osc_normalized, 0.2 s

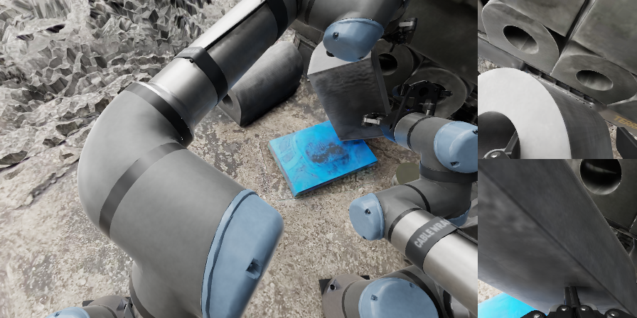R 453 -414 204, 71 -11 -69, -15 -99 0, 1. L 574 -380 330, 32 -39 -86, -39 -88 25, 87. Camera 67 11 755, 45 -7 -89, -8 -100 4

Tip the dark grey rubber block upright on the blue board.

[0.000, 0.000, 0.000, 0.000, 0.000, -0.004, 0.97, -0.004, -0.011, 0.002, 0.004, -0.005, -0.001, -1.00]
